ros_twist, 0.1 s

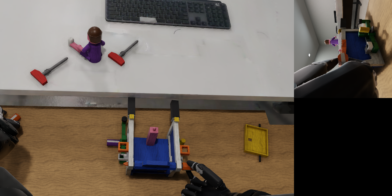R 340 -23 -26, 87 49 1, 0 1 -100, 16, tips -22 95 165, -23 134 173, -27 102 120, -46 104 116, -64 103 111. L 484 448 -99, 41 -30 -86, 59 81 0, 43, tips -6 85 166, -5 146 176, 7 99 121, 26 105 118, 44 109 116. Camera 8 192 713, 57 -13 -81, -2 -99 14

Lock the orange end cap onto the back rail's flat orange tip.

right_twist: {linear: {x: 0.000, y: 0.000, z: 0.000}, angular: {x: 0.00, y: 0.00, z: 0.00}}
right_gripper: {position: 0.000}
right_thumb: {thumb_x: 0.000, thumb_y: 0.000, thumb_z: 0.000}
right_index: {index_x: 0.000, index_y: 0.000, index_z: 0.000}
right_middle: {middle_x: 0.000, middle_y: 0.000, middle_z: 0.000}
right_ring: {ring_x: 0.000, ring_y: 0.000, ring_z: 0.000}
right_little: {little_x: 0.000, little_y: 0.000, little_z: 0.000}
left_twist: {linear: {x: 0.014, y: -0.007, z: -0.023}, angular: {x: -0.01, y: -0.04, z: 0.01}}
left_gripper: {position: 0.040}
left_thumb: {thumb_x: 0.000, thumb_y: 0.000, thumb_z: 0.000}
left_index: {index_x: 0.000, index_y: 0.000, index_z: 0.000}
left_middle: {middle_x: 0.000, middle_y: 0.000, middle_z: 0.000}
left_ring: {ring_x: 0.000, ring_y: 0.000, ring_z: 0.000}
left_little: {little_x: 0.000, little_y: 0.000, little_z: 0.000}
